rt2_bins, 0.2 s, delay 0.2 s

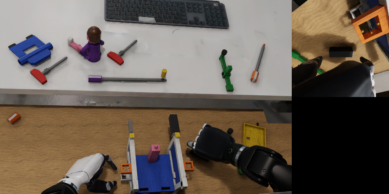R 392 -89 -68, 24 -11 -97, 44 90 1, 75, tips -22 73 170, -24 160 175, -27 102 120, -46 104 116, -64 103 111. L 319 152 -84, 4 -73 -69, 100 7 -1, 30, tips -6 90 165, -5 141 175, 7 99 121, 26 105 118, 44 109 116. Camera 8 192 713, 57 -13 -81, -2 -99 14

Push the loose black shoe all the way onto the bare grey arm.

0 130 127 121 128 128 128 37 128 128 128 128 128 128 128 128 128 128 128 128 128 128 128 128 128 128 128 128 128 157 128 128 128 128 128 128 128 128 128 128 128 128 128 128 128
